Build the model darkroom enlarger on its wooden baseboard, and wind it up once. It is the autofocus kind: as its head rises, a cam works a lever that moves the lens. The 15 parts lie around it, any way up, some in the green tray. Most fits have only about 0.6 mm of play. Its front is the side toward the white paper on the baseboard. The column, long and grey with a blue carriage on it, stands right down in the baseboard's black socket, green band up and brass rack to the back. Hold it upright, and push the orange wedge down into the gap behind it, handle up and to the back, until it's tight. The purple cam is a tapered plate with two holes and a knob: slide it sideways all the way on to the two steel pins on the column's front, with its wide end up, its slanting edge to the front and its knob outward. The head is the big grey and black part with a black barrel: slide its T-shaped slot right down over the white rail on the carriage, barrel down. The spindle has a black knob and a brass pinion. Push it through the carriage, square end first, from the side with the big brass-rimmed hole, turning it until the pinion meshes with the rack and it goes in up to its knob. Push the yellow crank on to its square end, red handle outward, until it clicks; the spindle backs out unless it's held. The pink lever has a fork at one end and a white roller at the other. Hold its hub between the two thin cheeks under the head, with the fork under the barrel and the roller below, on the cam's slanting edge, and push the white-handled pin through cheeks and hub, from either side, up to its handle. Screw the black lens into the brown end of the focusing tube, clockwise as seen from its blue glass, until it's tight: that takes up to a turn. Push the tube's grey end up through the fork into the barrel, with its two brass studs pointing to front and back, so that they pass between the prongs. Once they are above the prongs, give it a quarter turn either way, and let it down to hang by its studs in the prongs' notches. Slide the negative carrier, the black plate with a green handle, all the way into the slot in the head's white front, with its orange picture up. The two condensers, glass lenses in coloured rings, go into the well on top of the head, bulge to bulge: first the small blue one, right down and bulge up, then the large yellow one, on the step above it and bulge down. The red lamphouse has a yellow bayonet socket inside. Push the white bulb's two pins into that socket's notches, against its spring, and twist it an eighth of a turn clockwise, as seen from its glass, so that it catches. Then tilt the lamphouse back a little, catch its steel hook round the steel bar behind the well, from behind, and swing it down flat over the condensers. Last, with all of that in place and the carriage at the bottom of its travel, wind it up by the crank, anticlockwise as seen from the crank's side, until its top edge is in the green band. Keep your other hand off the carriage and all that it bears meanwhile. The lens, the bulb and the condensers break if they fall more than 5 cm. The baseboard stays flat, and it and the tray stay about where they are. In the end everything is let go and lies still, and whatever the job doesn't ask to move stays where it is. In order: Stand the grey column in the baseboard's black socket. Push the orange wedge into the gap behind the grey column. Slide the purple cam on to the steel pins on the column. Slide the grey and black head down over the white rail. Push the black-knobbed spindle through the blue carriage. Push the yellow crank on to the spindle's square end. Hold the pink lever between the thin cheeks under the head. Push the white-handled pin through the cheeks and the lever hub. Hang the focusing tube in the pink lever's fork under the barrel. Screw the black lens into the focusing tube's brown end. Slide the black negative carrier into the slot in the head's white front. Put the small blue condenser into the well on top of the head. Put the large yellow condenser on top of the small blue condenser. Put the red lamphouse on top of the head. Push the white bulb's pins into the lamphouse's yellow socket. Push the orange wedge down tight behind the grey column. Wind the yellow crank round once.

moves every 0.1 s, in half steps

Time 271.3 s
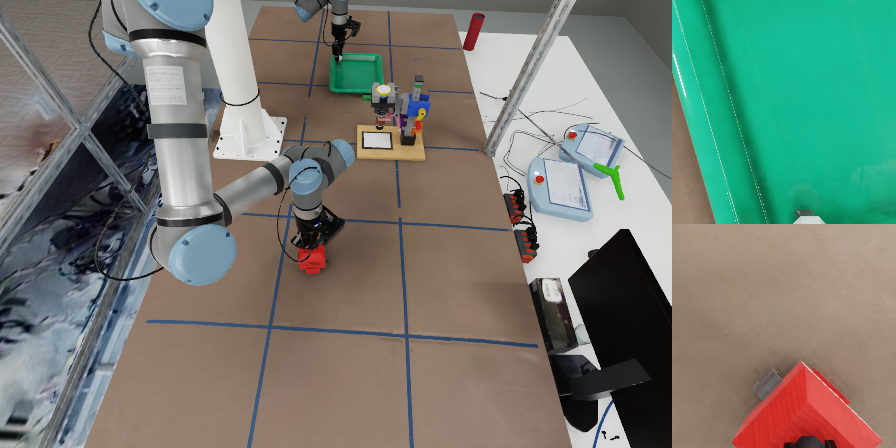C555 R481724386499600500436500423023 L504742677500600500468500405052

hold
hold
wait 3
L500500500500500500460
L500500500500500500460
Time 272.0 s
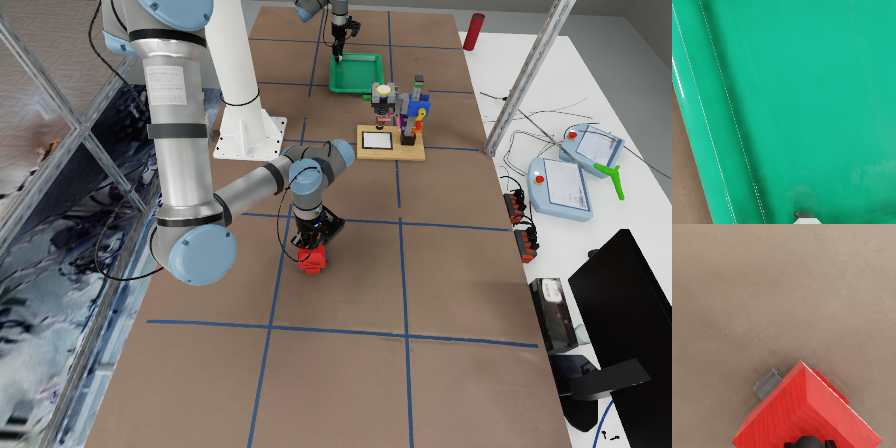C555 R481724386499600500436500423023 L504742677500600500468500405052

L500500500500500500460
hold
L500500500500500500463
L500500500500500500472
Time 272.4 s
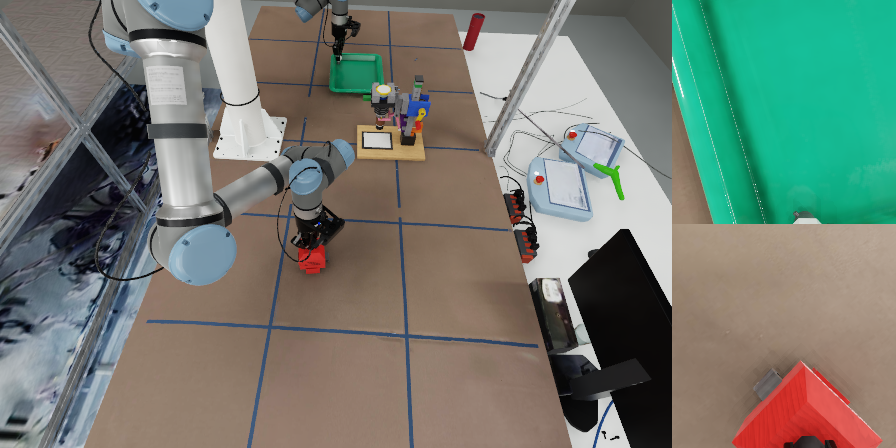C555 R481724386499600500436500423023 L504742677500600500468500405028

L500500500500500500472
L500500500500500500472
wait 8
R500484500
R500470500
R501448510504500500490 L500488500
R504430520508498497490 L500478500
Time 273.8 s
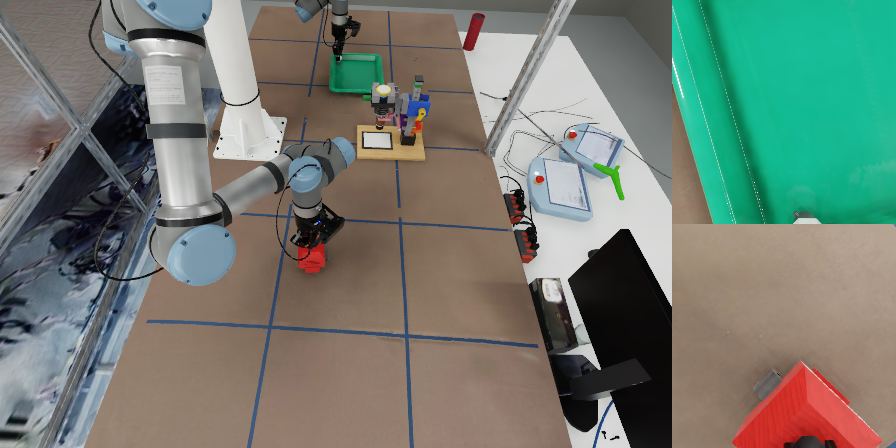C555 R481721386499600500436500423023 L504742676500600500468500405028

R508430551515494494490 L500450498
R511434581525492491490 L498426498
R516434625537488486490 L498408482493506495490
R520432663548484483490 L496396464489512489490
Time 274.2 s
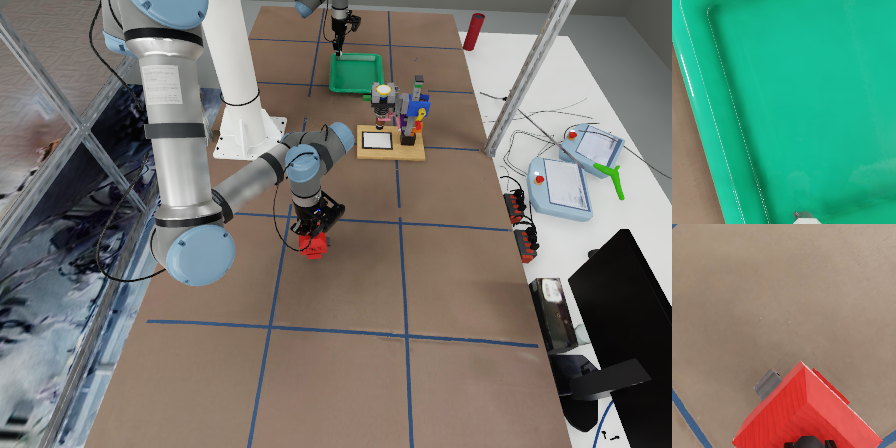C555 R482713395503600509439509421023 L504735675501600500468500405028

R523424695558480478490 L495386432478522480490
R523418715564478477490 L493380402469532473490
R523412727568476475490 L492366370460542464490
R521408731570476474490 L489354344453548457490
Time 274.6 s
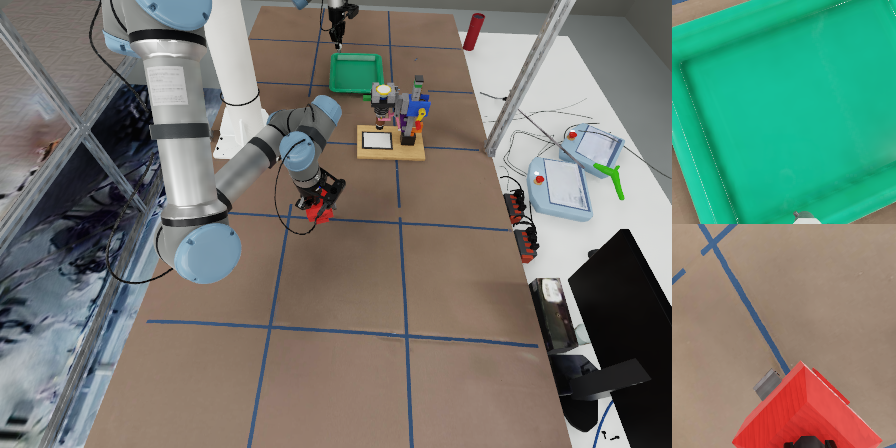C555 R485704419510593534448534422023 L503720665510599487456493410028

R517404734572476474490 L485342329449554453490
R517400735572476474490 L482334319446556451490
R515396734572476474490 L478328317444558450490
R515394734574474474490 L474324316444558450490
